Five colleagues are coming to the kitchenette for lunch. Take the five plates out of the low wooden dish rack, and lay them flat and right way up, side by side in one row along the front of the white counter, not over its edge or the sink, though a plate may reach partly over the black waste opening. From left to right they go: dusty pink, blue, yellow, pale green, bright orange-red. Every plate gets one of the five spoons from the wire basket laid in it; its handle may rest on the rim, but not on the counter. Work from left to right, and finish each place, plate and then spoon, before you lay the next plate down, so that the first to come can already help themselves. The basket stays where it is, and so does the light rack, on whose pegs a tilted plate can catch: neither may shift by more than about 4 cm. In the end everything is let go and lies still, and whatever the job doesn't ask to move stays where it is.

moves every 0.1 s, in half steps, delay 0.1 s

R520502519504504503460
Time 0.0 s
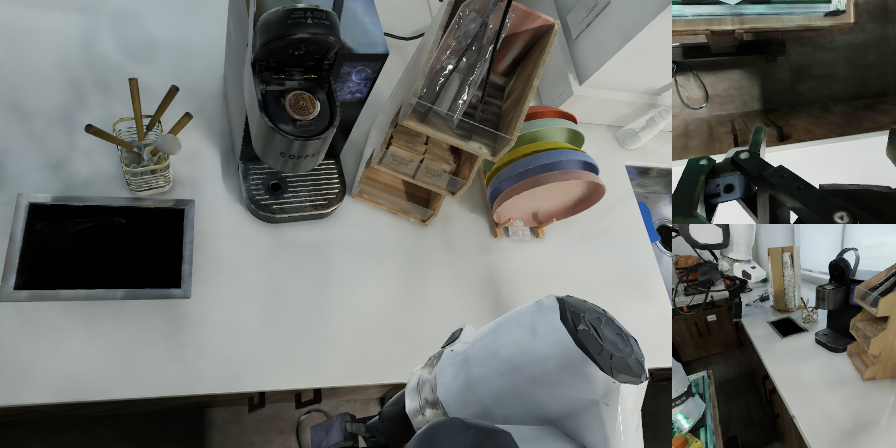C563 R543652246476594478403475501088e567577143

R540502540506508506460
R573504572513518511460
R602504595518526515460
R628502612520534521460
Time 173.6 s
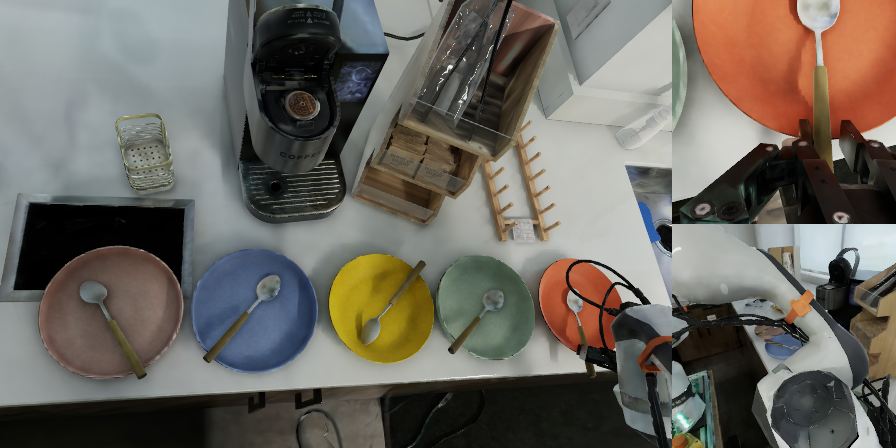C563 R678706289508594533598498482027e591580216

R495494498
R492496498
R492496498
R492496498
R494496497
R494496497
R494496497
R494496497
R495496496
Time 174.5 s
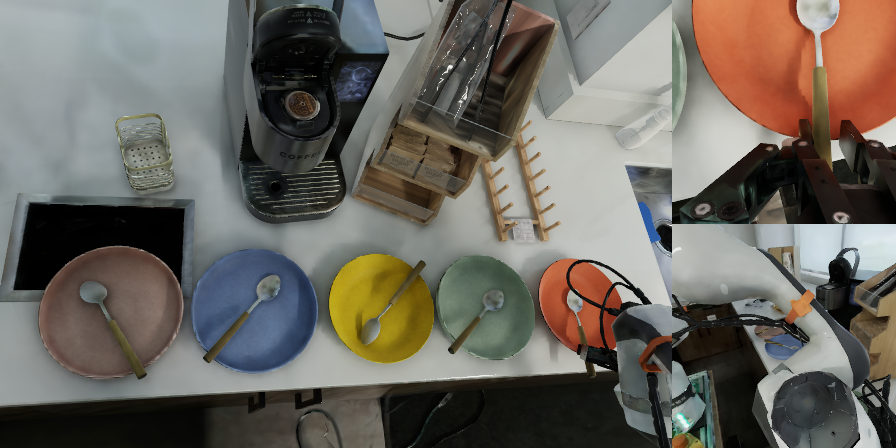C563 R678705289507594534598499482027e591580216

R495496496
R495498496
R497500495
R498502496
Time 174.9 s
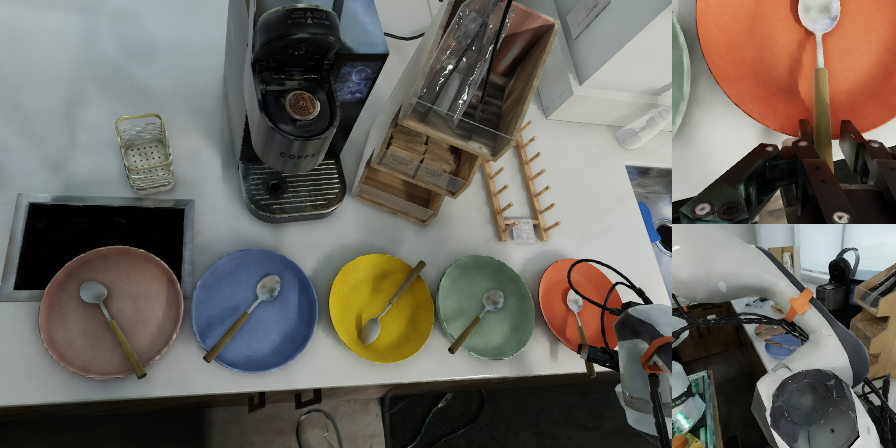C563 R677705289507594534598499482027e590580215

hold
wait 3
R502484499
R502468499
R501444502500500500533
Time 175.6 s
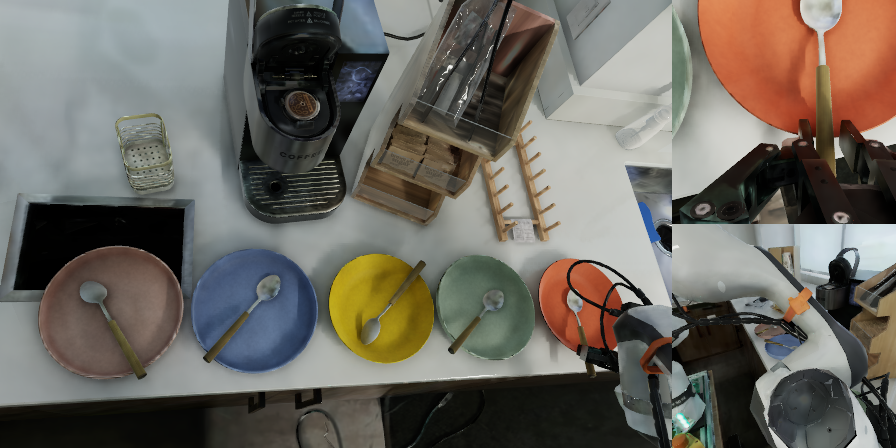C563 R677704289507594534598499482027e590579214

R499428503498500501533
R495416528497500499531
R493410554496502500521
R492420568496502500512
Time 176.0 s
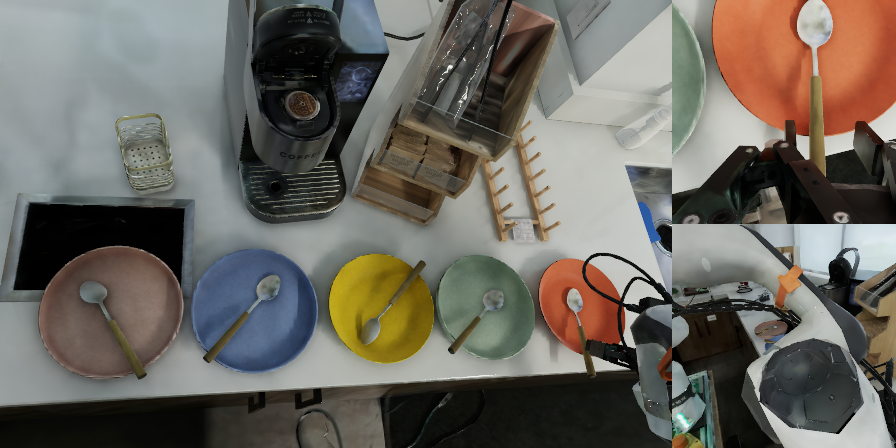C563 R677694290507593535598499483052e587577211

R495434571
R504464548
R509486525
R512502509495502498500
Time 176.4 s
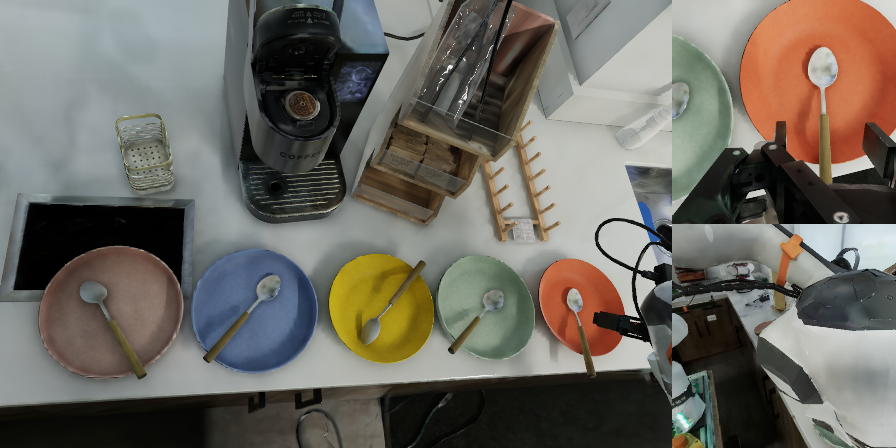C563 R674683300506593536598500483060e584576210

R514506504495502498500
R512506505495502498500
R511506508
R509506509
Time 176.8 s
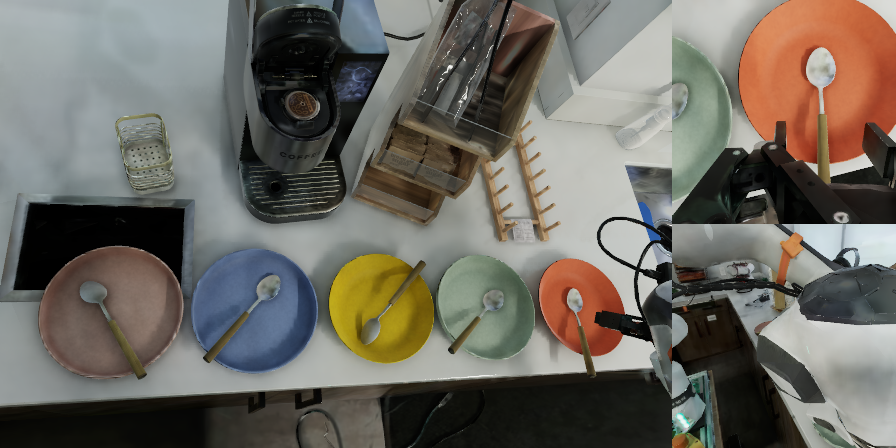C563 R675683299506593535598500482060e584576210

R510506510
R508508507
R507506505
R504504503
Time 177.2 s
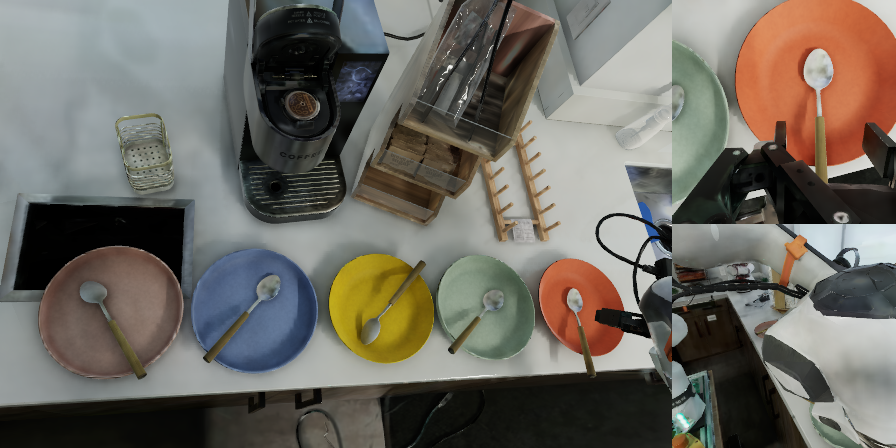C563 R675684300507594534598499482060e585576211

R502500499
hold
R497496499
R497496499
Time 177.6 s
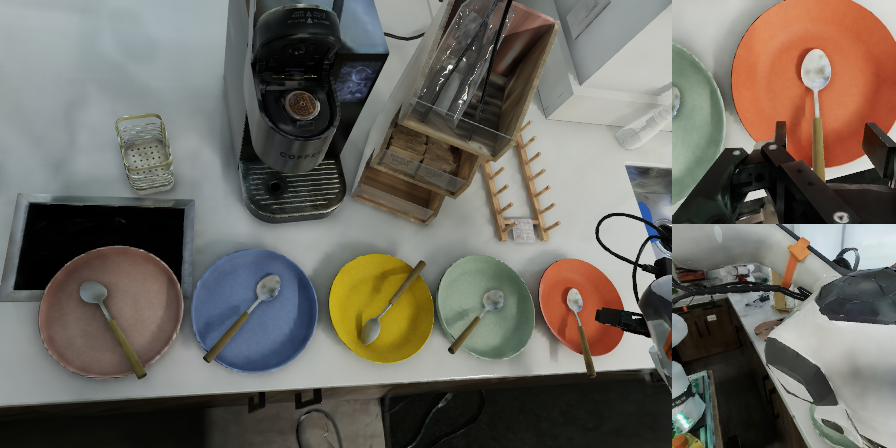C563 R676684300507594533598499482060e585577212

R496498497
R496498497
R496498497
R496498497
R496498497
R496498497
R496498497
R496498497
R496498497
R496498497
R496498497
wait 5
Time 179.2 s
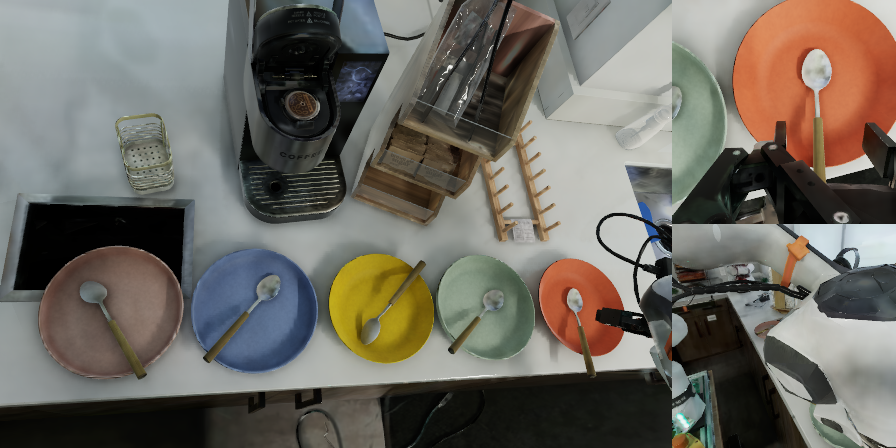C563 R676684300507594533598499482060e585577212

hold
hold
hold
hold
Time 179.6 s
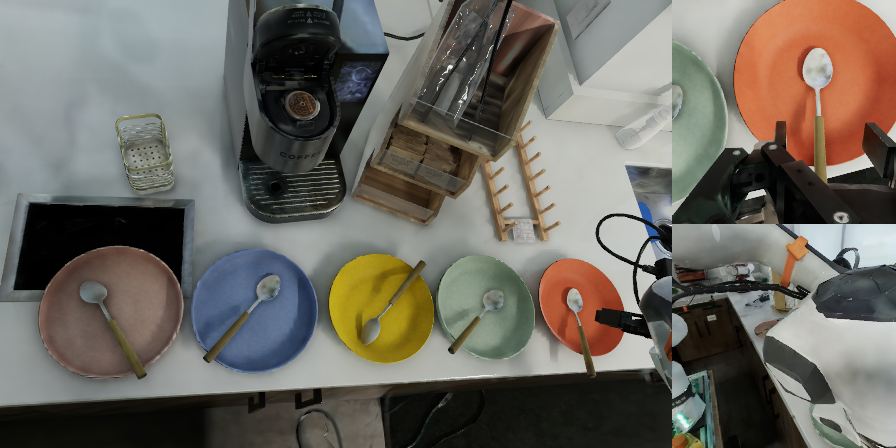C563 R676684300507594533598499482060e585576212

done
